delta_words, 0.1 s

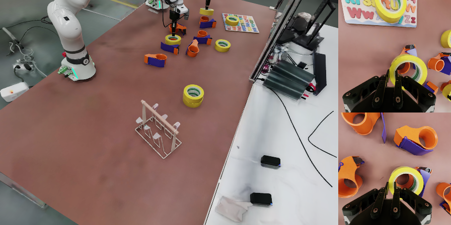R 84 799 1341, 2 100 -9, -8 -8 -99, 21. L 378 771 1725, -3 96 -27, -10 -27 -96, 21. Camera 873, 5 80 60, 100 -6 0

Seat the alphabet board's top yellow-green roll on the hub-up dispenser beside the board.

R left 10 down 2 near 3 tipaway 1 tipleft 1 close 21 L left 2 down 1 away 1 tipaway 0 close 21
